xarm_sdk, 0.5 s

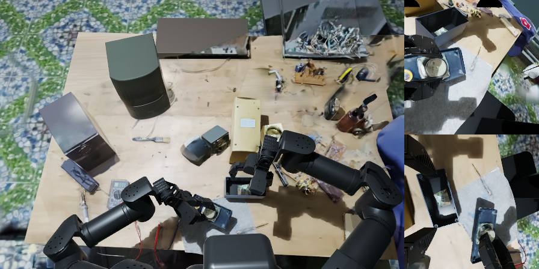R 356 -109 136, -18 13 -98, 33 94 6, 105. L 257 48 94, -11 -60 -79, -65 65 -40, 41. Camera 78 57 1282, 40 0 -92, -4 -100 -2
right.set_servo_cartesian([356.3, -108.5, 135.9, 176.4, -12.0, 161.2])
right.set_gripper_position(827)
left.set_servo_cartesian([256.8, 48.3, 93.8, -153.2, -27.2, -147.8])
left.set_gripper_position(324)

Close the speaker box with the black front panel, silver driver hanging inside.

right.set_servo_cartesian([357.5, -111.4, 148.6, 179.2, -27.1, 145.4])
right.set_gripper_position(850)
left.set_servo_cartesian([272.6, 23.7, 114.9, -137.6, -12.8, -159.2])
left.set_gripper_position(0)
